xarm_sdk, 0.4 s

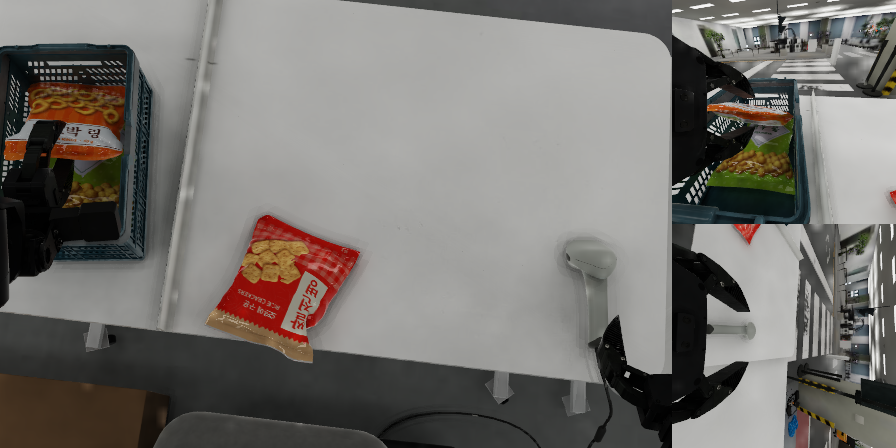R 347 -438 189, 85 3 -53, 4 -100 0, 94. L 534 398 148, 78 7 -62, -61 -5 -79, 59. Camera 154 -35 1293, 25 2 -97, 8 -100 0
right.set_servo_cartesian([346.7, -437.9, 189.0, 179.9, -58.1, 2.5])
right.set_gripper_position(850)
left.set_servo_cartesian([533.9, 398.0, 148.2, -128.0, 0.3, -85.0])
left.set_gripper_position(533)

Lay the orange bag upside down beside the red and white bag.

right.set_servo_cartesian([346.7, -437.8, 188.8, 179.9, -58.1, 2.4])
right.set_gripper_position(849)
left.set_servo_cartesian([533.0, 396.9, 144.3, -127.8, 0.0, -85.0])
left.set_gripper_position(0)
